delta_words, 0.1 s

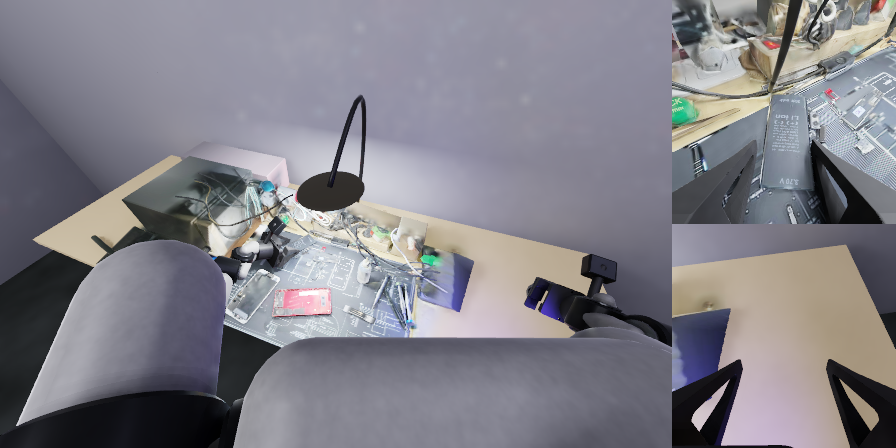R 494 500 249, 34 71 61, 87 1 -50, 89. L -144 620 493, 66 52 54, 63 0 -78, 57. Base. Camera 633, 0 72 69, 100 -1 0

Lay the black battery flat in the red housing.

R right 0 tipaway 0 close 1 L right 3 down 4 tipaway 0 close 1 B500500500
